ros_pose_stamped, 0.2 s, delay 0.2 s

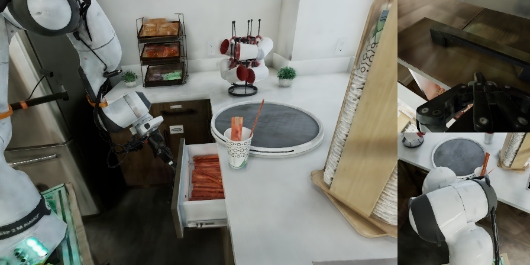R 463 15 -69, 18 -66 -72, 50 70 -51, 0. Camera 197 -593 459, 47 73 -50, 81 -58 -7
pose: {position: {x: 0.4633, y: 0.0154, z: -0.0689}, orientation: {x: 0.214, y: 0.904, z: -0.326, w: 0.178}}
gripper: {position: 0.0003}

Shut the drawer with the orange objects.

pose: {position: {x: 0.5478, y: -0.0448, z: -0.0730}, orientation: {x: 0.201, y: 0.899, z: -0.328, w: 0.207}}
gripper: {position: 0.0001}
